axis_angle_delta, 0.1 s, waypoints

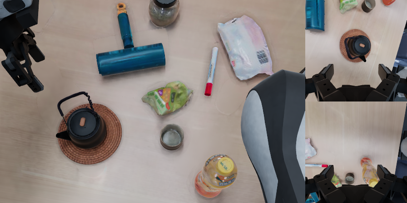R 332 -249 303, 0 -2 -100, -100 0 0, 85. L 411 235 212, -24 -35 -91, -88 -31 35, 85. Camera 118 -47 889, 36 6 -93, 15 -99 0

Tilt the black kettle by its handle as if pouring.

left position: 2.7 -0.1 -3.9; rotation: -0.40 0.70 0.59 13.8
